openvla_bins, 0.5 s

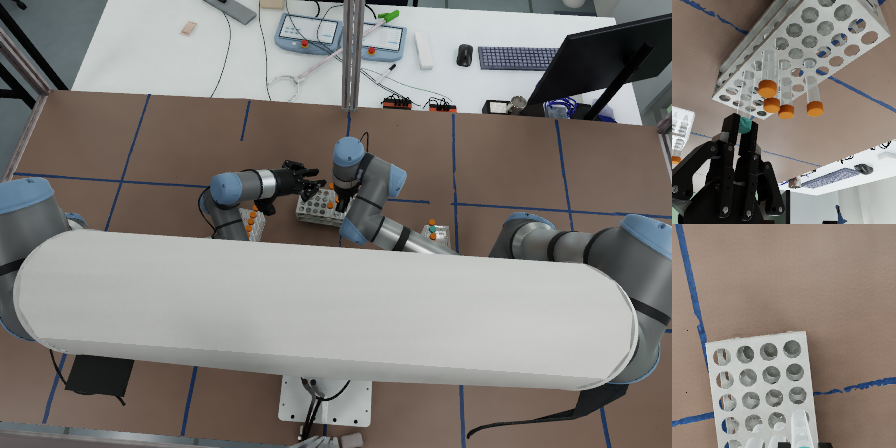R 27 -62 1389, -2 40 92, -28 88 -38, 21. L -53 -134 1295, 72 -16 67, -51 -79 36, 36. Camera 1394, 0 -42 -91

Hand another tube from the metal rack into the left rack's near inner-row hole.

127 117 108 125 126 119 0 128 128 128 128 128 128 105
